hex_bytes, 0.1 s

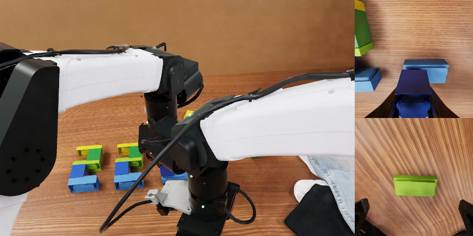R 41 485 233, 6 100 -6, 41 3 91, 93. L -38 483 396, 0 100 1, 100 0 6, 30. Camera 543, -2 66 75, 100 3 0

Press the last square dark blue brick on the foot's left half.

800800800800800800000804803815800800800CA0
